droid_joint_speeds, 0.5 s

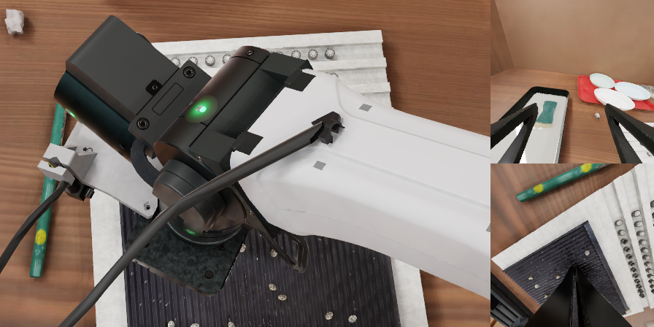R joints 53 99 59 -45 0 -14, 188 0 43, 6 8 -99, 92 -40 2, 5. L joints 5 2 1 -5 3 -5, 243 265 178, 100 5 -9, 6 -99 11, 95. Camera 4 8 730, 33 -7 -94, 1 -100 7

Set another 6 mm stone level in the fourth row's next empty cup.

[-0.44, 0.01, -0.09, 0.45, -0.42, -0.62, 0.98, 0.00, 0.00, 0.00, 0.00, 0.00, 0.00, 0.00]
